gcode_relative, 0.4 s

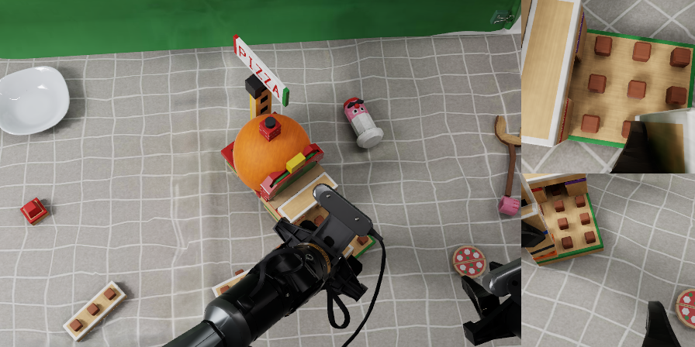R 242 -250 171, 66 25 -71, 35 -94 0, 35. L 315 -75 85, 35 -35 -87, -72 -69 -1, 47. Camera 94 41 929, 38 -3 -92, -7 -100 0

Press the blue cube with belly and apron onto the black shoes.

T1 G91 G1 X0.0 Y0.0 Z0.0 A0.0 B0.0 C0.0 S34.8
T2 G91 G1 X-0.3 Y0.2 Z-1.0 A0.6 B0.0 C-0.4 S65.8
